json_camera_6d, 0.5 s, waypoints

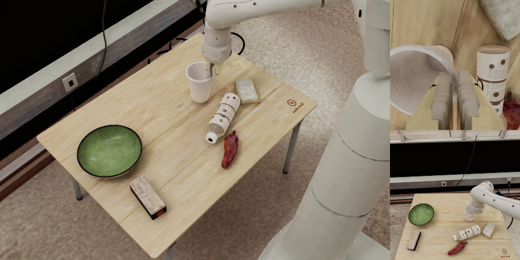R 59 -177 1300, -6 60 80, 88 42 -24, 7. Camera 1027, 0 -63 -78
{"arm": {"position": [0.059, -0.177, 1.300], "rotation": [0.479, -0.685, 0.550, 0.876, 0.418, -0.242], "gripper": 0.007}}

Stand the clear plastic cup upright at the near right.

{"arm": {"position": [0.192, -0.260, 1.172], "rotation": [0.669, -0.580, 0.465, 0.740, 0.574, -0.351], "gripper": 0.000}}
